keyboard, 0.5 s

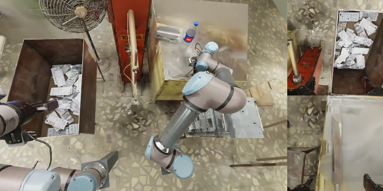R 495 960 551, 0 100 0, -13 0 99, 88. L -351 521 125, -8 88 46, -99 0 -16, 88. Camera 1050, 8 95 31, 100 -8 0

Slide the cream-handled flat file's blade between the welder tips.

R> d1 f28 s3 q1 x41
